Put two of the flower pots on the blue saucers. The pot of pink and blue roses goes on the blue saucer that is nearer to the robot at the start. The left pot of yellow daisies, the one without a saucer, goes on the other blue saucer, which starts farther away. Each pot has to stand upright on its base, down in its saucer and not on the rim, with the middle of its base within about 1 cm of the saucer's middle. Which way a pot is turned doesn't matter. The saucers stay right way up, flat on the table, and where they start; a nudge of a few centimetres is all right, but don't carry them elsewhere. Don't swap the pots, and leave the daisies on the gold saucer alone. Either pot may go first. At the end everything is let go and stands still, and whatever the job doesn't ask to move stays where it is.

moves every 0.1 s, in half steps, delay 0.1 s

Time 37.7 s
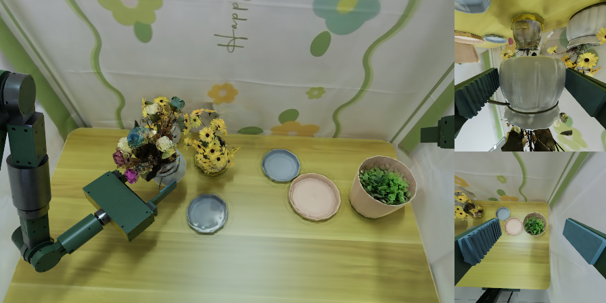C557 R589606326502583556600500496086e550525213 L459671347568517571428499569084e418587334

L501514466494514500490e500510504
L502510470494512500490e500506502
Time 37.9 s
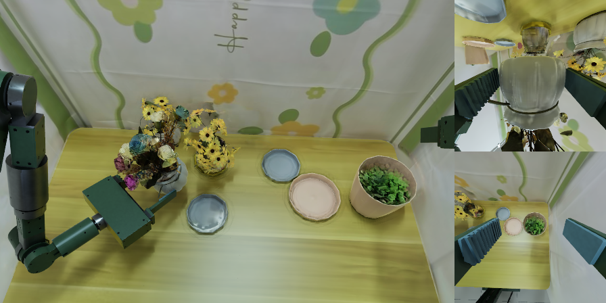C557 R589606326502583556600500496086e550525213 L459673342572519567432500574084e418588335

L502506476496510500490e500502500
L501504484496506500490e500502500
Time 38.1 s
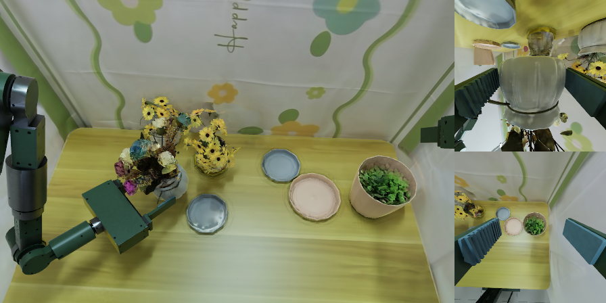C557 R589606326502583556600500496086e550525213 L459674339575520563436502576084e418589335

L499504490e500500500
L500502496e500502500
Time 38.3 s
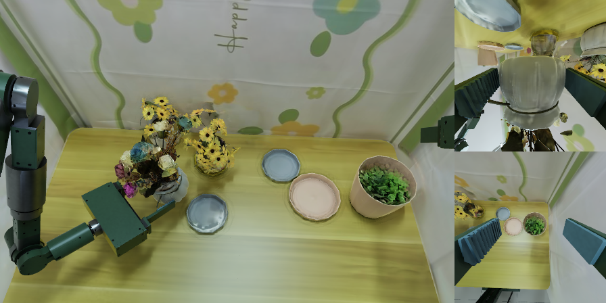C557 R589606326502583556600500496086e550525213 L459675338576521561437502578084e418589335

hold
hold
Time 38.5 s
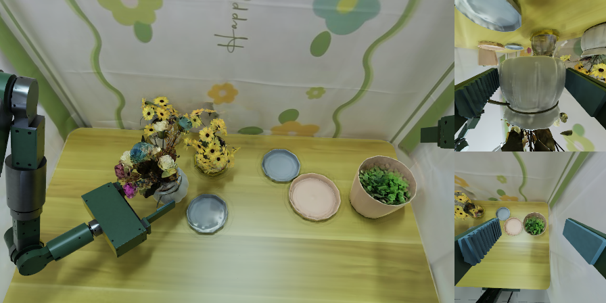C557 R589606326502583556600500496086e550525213 L459675338576521561437502578084e418589335

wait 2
L510502497500508498490e504498498
L533510489498524496490e510494495
L557522482498544496490e519488492
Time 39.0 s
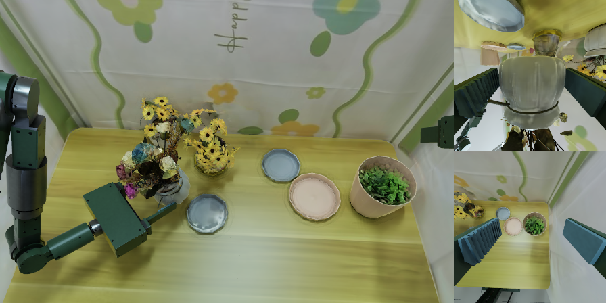C557 R589606326502583556600500496086e550525213 L461676337579521557441504581084e419589335

L566530475498558500490e525486488
L562540471498564506490e529484486
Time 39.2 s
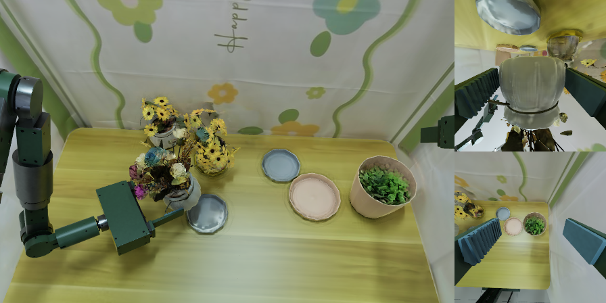C557 R589606326502583556600500496086e550525213 L468679334589521541458505590084e421588334

L548546474503566514490e529488486
L531548486508558519490e527488486
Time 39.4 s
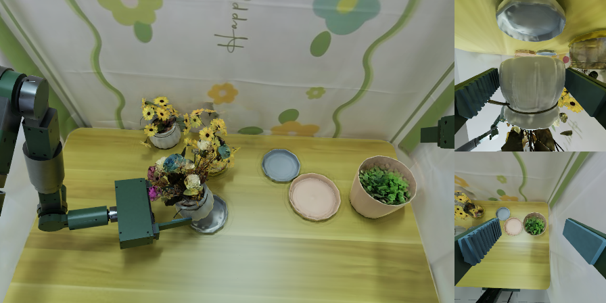C557 R589606326502583556600500496086e550525213 L474683331596524517481505598084e424586332

L516540497508544519490e521490488
L506526502507526511490e513494493
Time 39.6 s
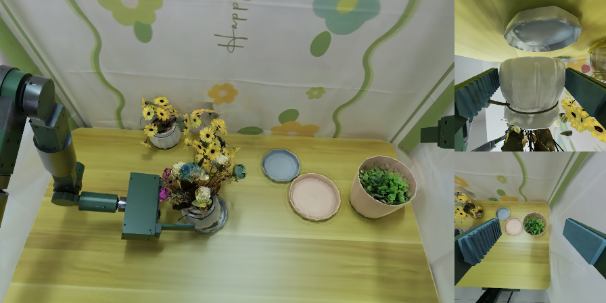C557 R589606326502583556600500496086e550525213 L477688330595531499501502600084e426585331

L502510502504508504490e506500498
hold
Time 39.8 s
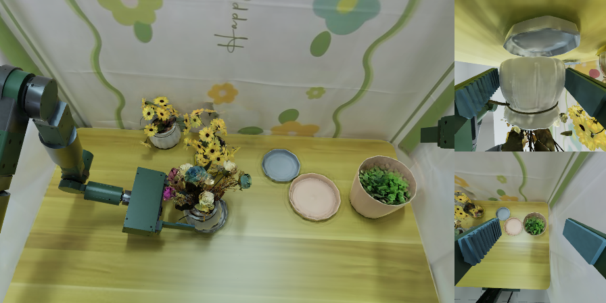C557 R589606326502583556600500496086e550525213 L477690331594534493508499600084e428585331

hold
hold
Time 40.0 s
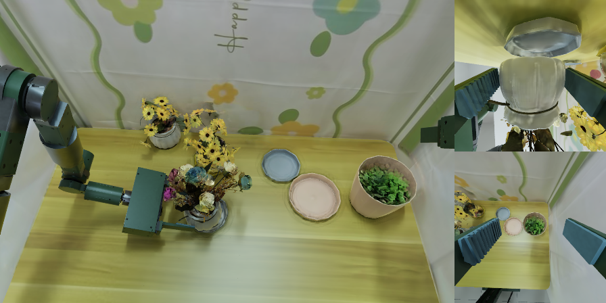C557 R589606326502583556600500496086e550525213 L477690330594534492508499600084e428585331

hold
L502502502506502498490
L504506504513502493490
L507510508515500491490
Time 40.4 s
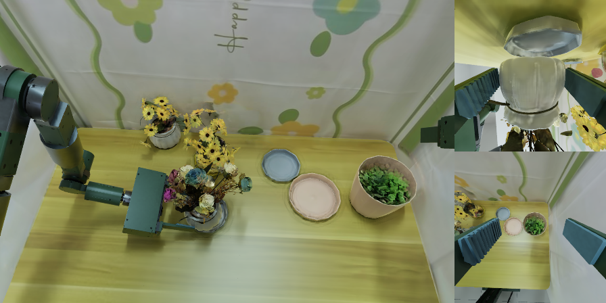C557 R589606326502583556600500496086e550525213 L478691330594533493510495599084e428586331

L509512513513500491490
L505516508508500495490
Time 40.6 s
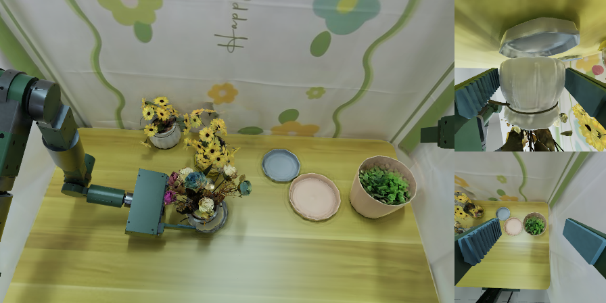C557 R589606326502583556600500496086e550525213 L479692331595530494510489599084e427588332

L500520500
L495514492492500503490
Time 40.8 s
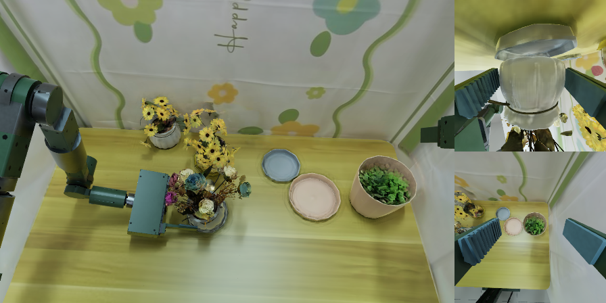C557 R589606326502583556600500496086e550525213 L479694332595529495510487599084e426591333

L491508485485500507490
L488506481485500509490
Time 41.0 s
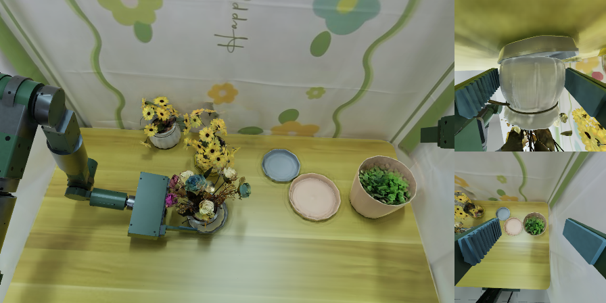C557 R589606326502583556600500496086e550525213 L479695331595530494509491599084e427592333

L488506479485500509490
L495506492492500505490
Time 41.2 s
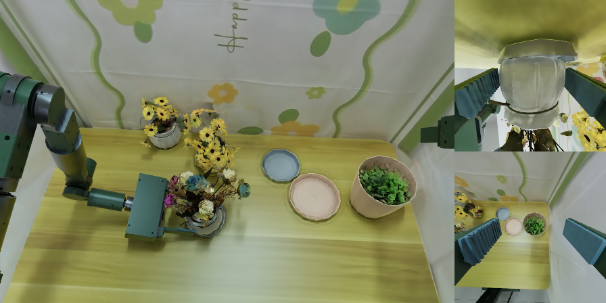C557 R589606326502583556600500496086e550525213 L477696329594533492509497600084e427591333

L505506508
L502504506
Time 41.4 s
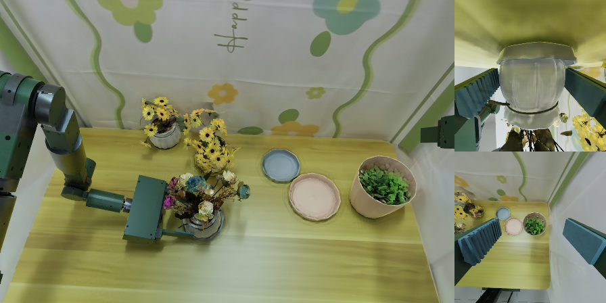C557 R589606326502583556600500496086e550525213 L477696328593534491509500600084e428590333

L500502500
L500502500500500500514
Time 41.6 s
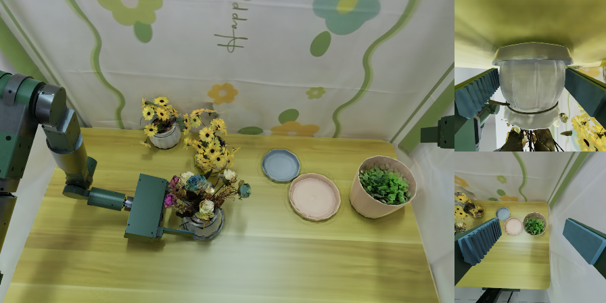C557 R589606326502583556600500496086e550525213 L477697329593534491509499600084e428591333

Le490496503
Le490496503
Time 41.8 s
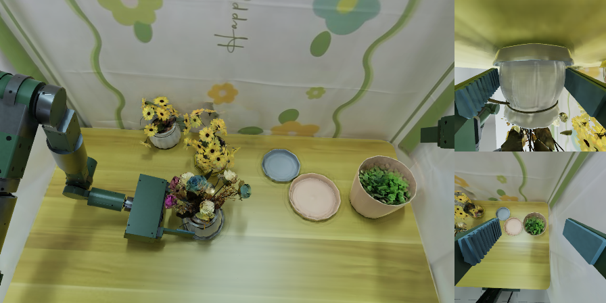C557 R589606326502583556600500496086e550525213 L477697329594534491509499600085e427591333

hold
hold
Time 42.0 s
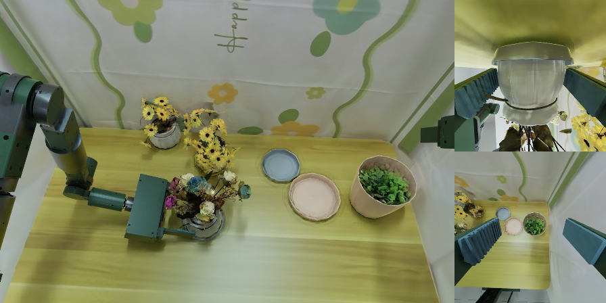C557 R589606326502583556600500496086e550525213 L477696329594534491509499600086e427591333

hold
L488500501
L476498502
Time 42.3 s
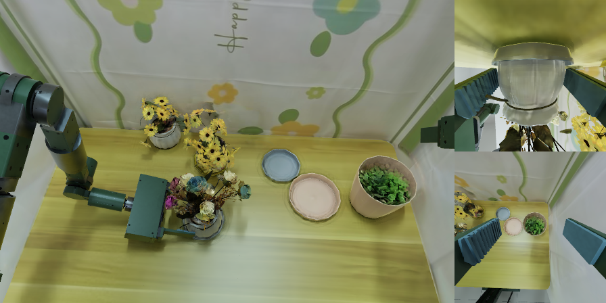C557 R589606326502583556600500496086e550525213 L477697329594534491509499600086e426591333

L478498504
L482496501
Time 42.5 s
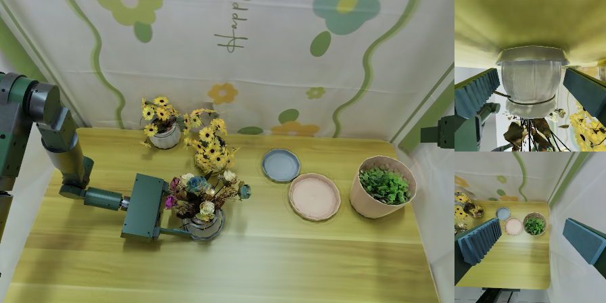C557 R589606326502583556600500496086e550525213 L475696329594534491509499600086e425590333

L480494500
L482494499
